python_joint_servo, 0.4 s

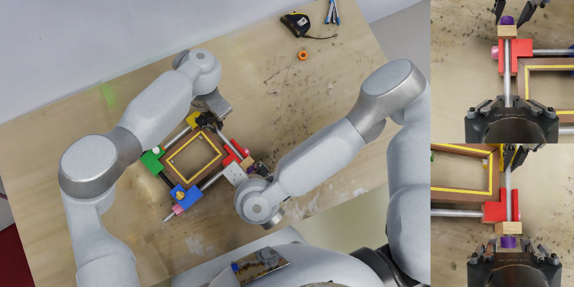R joints -11 59 -86 116 115 -5 86, 276 -129 50, 33 -21 -92, 25 -92 30, 43. L joints -1 -89 78 -53 0 -19 68, 418 -91 46, -25 -7 -97, -27 96 0, 13. Camera 145 41 1239, 20 -9 -98, -42 -91 0
right.servo_j([-0.195, 1.032, -1.503, 2.024, 1.999, -0.080, 1.509])
right.gripper.move(0.043)
left.servo_j([-0.020, -1.562, 1.355, -0.917, -0.006, -0.329, 1.179])
left.gripper.move(0.013)

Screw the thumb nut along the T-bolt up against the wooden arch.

right.servo_j([0.067, 1.446, -1.872, 1.919, 2.313, 0.259, 1.529])
left.gripper.move(0.000)
